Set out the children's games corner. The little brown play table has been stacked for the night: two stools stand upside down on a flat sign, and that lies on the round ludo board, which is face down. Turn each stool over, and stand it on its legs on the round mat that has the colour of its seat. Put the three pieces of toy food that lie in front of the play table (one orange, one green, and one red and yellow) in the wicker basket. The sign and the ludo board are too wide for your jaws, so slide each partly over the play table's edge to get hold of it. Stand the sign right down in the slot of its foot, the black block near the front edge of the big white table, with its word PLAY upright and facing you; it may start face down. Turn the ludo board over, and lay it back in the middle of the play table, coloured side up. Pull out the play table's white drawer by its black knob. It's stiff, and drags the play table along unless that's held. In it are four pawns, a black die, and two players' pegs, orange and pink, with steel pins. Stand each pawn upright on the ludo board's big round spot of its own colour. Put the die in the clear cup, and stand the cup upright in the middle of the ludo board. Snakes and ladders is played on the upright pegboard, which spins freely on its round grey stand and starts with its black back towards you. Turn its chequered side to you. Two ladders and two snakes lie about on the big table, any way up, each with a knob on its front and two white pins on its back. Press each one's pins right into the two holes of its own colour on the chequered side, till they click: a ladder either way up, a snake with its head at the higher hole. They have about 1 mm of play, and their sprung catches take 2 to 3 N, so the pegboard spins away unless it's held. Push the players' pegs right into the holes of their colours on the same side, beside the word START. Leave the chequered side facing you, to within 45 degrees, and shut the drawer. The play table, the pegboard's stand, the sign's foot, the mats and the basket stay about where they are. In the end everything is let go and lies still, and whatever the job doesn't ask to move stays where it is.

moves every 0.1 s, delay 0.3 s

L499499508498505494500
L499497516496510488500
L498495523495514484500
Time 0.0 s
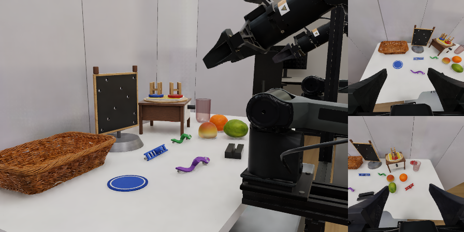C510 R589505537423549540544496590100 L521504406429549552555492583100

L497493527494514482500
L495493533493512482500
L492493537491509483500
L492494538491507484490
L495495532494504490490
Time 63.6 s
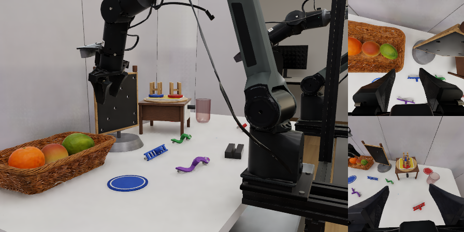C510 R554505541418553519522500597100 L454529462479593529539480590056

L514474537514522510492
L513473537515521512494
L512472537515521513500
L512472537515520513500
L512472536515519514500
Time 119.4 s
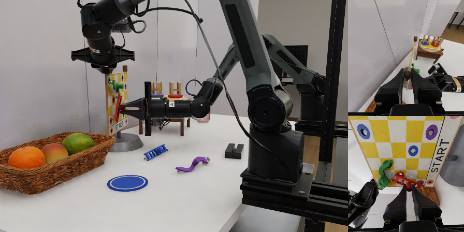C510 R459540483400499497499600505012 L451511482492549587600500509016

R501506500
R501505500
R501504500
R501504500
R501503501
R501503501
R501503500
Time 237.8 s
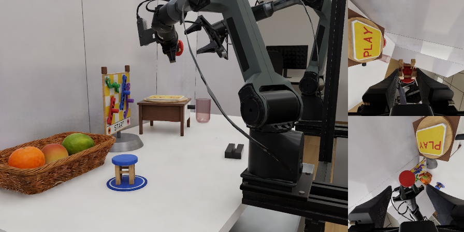C510 R514490549411540478546577455085 L496493540508530595482407531039

R492498496487502501500
R491498496486502501500
R493499497489501500500
R495500498492500500500
R497501498496500500500
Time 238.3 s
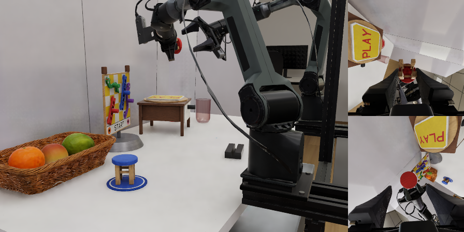C510 R511488549410537477543570443085 L494492539507529595483406530039

R498501497497499500500
R499501497
R499501498
R499501498
R500501498
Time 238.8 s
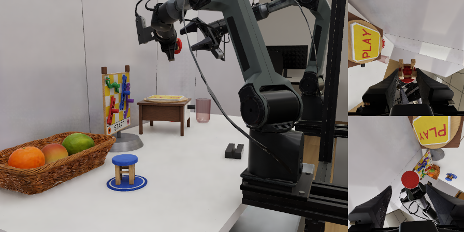C510 R509488549409534476542566437085 L494492539507529595483406530039

R500500498
hold
hold
hold
hold
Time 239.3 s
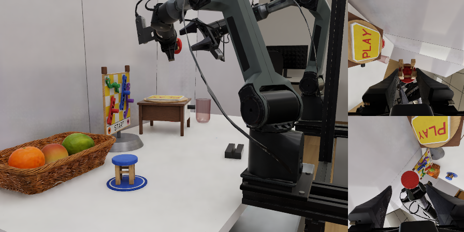C510 R509488549409534475542564436085 L494492539507529595483406530039

R493505497
R486509495
R484510495500499500500
R485508497
R487506499
R488504498
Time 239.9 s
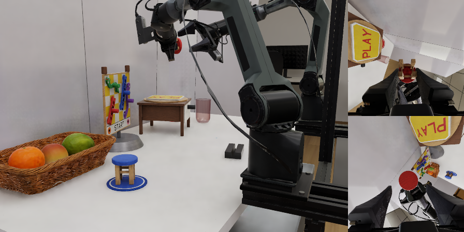C510 R507490547410534472543563436085 L494492539507529595483406530039

R489504499
R493502501
R493502501
R493502500
R491503499
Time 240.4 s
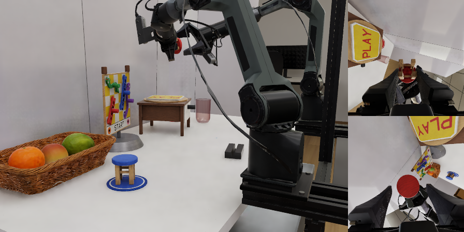C510 R502492545410534472544563436085 L494492539507529595483406530039

R493503500
R495501501
R498500502
R499500502
R499500502
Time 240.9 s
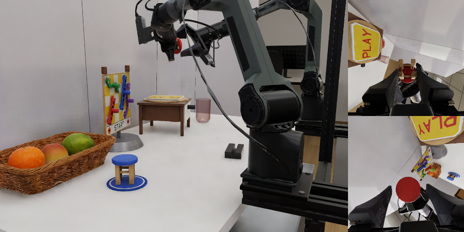C510 R499493544410534472544563436085 L494492539507529595483406530039

R499500502502501500495
R499500502502500500495
R500500501501500500490
R500501500501500500490
R500501500501500500490
R500501500500500500490
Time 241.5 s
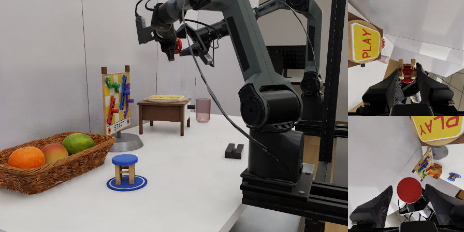C510 R499493545410534473543564436079 L494492539507529595483406530039

R501501500500500500490
R501501500500500500490
R501501500500500500490
R501501500499500500490
R501501500499500500490
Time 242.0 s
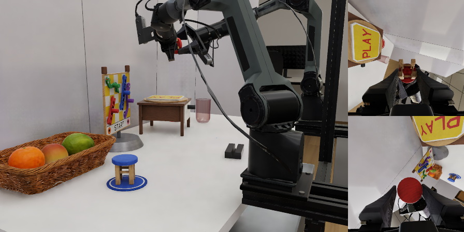C510 R499493545410534473543564437060 L494492539507529595483406530039

R500501500499500500495
R500501500500500500495
R500500500500500500495
R500500500500500500505
hold
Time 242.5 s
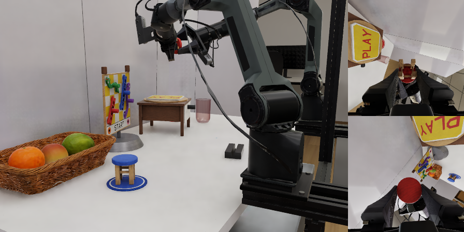C510 R499493545410534473543564437057 L494492539507529595483406530039

hold
L500500500500500500520
L500500500500500500520
L500500500500500500512
hold
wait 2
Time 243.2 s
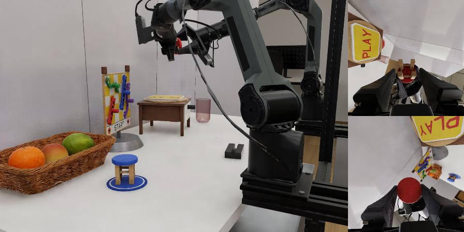C510 R499493545410534473543564437057 L494492539507529595483406530058

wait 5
L499497488
L498494477
R500504509507495499500 L497492468
R501507517514491498500 L496491465500501500500
R502510521518488497500 L498498462496501506500
R502512520519488497500 L500506459493501512500
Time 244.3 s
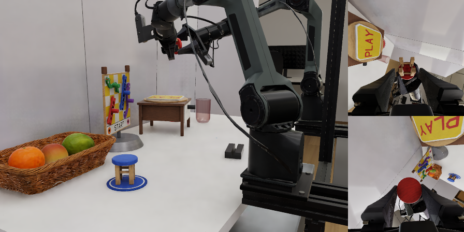C510 R499493545410534473543564437057 L494491536506529595482406530058

R502510515516489497500 L500510464492501513500
R502510514516489497500 L500512464491501516500
R502510516516489498500 L499514461490501517500
R502510515515490498500 L499513465490500516500
R503511516515490498500 L498513463490500517500
